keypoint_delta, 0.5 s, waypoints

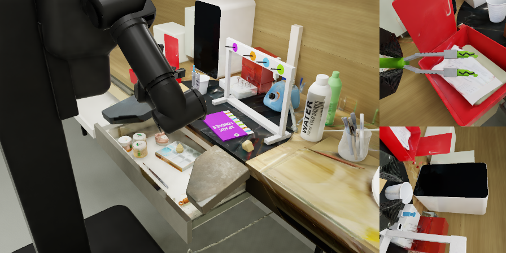R -51 545 1326, 42 19 89, 90 1 -43, 28. L -230 571 1733, 57 81 16, -82 56 11, 18. Camera 737, -1 52 85, 100 1 0

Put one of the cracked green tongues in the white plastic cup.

R551432519416530498433539524 L556498359565448507525458527
